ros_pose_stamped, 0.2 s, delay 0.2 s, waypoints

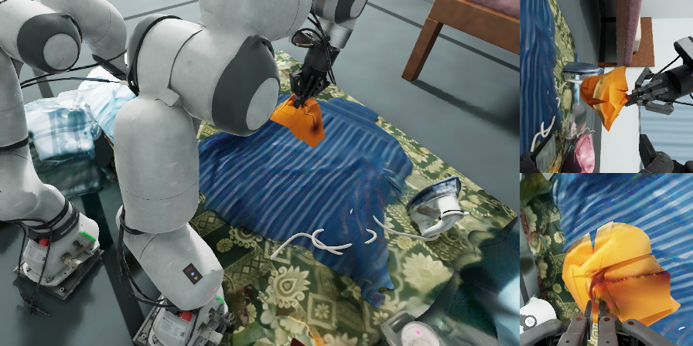R 520 -309 360, -31 22 -92, 67 -64 -38, 10. L 545 -100 313, -9 -99 -8, -1 -8 100, 89. Camera -140 -482 881, 57 26 -78, 41 -91 0
right_pose: {position: {x: 0.5196, y: -0.3087, z: 0.3601}, orientation: {x: -0.899, y: -0.393, z: 0.101, w: 0.166}}
right_gripper: {position: 0.0096}
left_pose: {position: {x: 0.5452, y: -0.0997, z: 0.3132}, orientation: {x: 0.734, y: -0.032, z: -0.030, w: 0.678}}
left_gripper: {position: 0.0891}

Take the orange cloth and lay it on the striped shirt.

right_pose: {position: {x: 0.5194, y: -0.3084, z: 0.3602}, orientation: {x: -0.900, y: -0.391, z: 0.103, w: 0.164}}
right_gripper: {position: 0.0000}
left_pose: {position: {x: 0.5516, y: -0.1098, z: 0.3109}, orientation: {x: 0.722, y: -0.036, z: -0.035, w: 0.690}}
left_gripper: {position: 0.0892}
